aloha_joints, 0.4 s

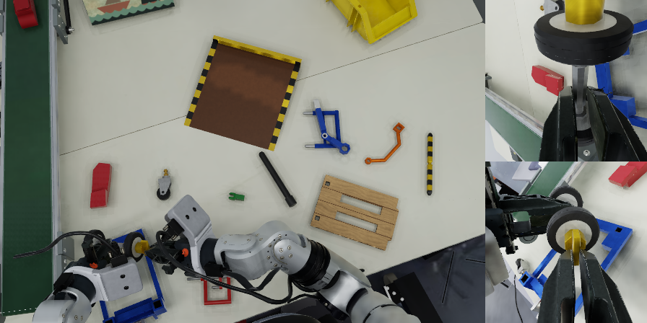R joints -41 -2 26 -12 90 54 -47, 264 119 115, 42 78 -46, 52 -62 -58, 4. L joints -22 94 -30 -22 -9 2 -28, 299 187 92, 61 -39 -69, -73 8 -68, 10. Camera 78 37 947, 32 -11 -94, -33 -94 0
[-0.391, 1.649, -0.521, -0.389, -0.159, 0.043, -0.488, 0.12, -0.717, -0.035, 0.452, -0.218, 1.571, 0.935, -0.827, 0.05]

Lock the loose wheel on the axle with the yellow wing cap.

[-0.389, 1.643, -0.521, -0.375, -0.161, 0.013, -0.487, 0.00, -0.768, -0.134, 0.559, -0.267, 1.354, 0.952, -0.613, 0.00]
